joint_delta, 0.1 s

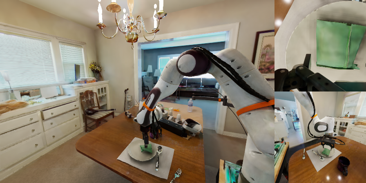R joints -8 34 -2 -120 4 155 -58, 565 -106 61, 0 0 -100, -69 72 0, 87. Camera 147 516 627, 60 -77 -21, -79 -61 -1

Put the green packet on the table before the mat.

R499522503507500514497500
